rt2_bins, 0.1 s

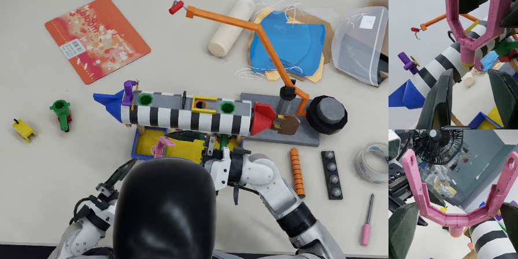R 224 29 226, 8 99 13, 77 -14 62, 73. L 221 78 184, 74 -61 27, -35 -70 -62, 33. Camera -101 -28 893, 50 1 -87, 3 -100 0

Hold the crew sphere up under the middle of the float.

0 128 128 128 128 128 128 61 131 126 129 128 129 128 151
